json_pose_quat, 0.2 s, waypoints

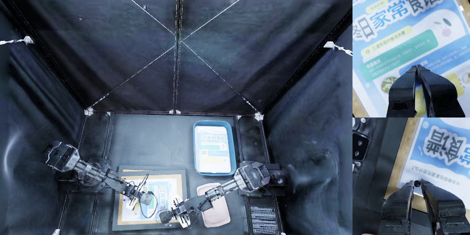R -197 -16 57, -12 28 -95, 91 41 0, 9. L -127 151 56, -17 -42 -89, -93 37 0, 0. Camera -211 11 1238, 44 -2 -90, 2 -100 3
{"right": {"position": [-0.197, -0.016, 0.057], "rotation": [0.129, -0.538, -0.829, -0.083], "gripper": 0.009}, "left": {"position": [-0.127, 0.151, 0.056], "rotation": [0.195, 0.544, -0.805, 0.132], "gripper": 0.000}}

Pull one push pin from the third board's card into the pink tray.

{"right": {"position": [-0.194, -0.024, 0.083], "rotation": [0.138, -0.536, -0.828, -0.091], "gripper": 0.000}, "left": {"position": [-0.124, 0.157, 0.050], "rotation": [0.183, 0.547, -0.807, 0.123]}}
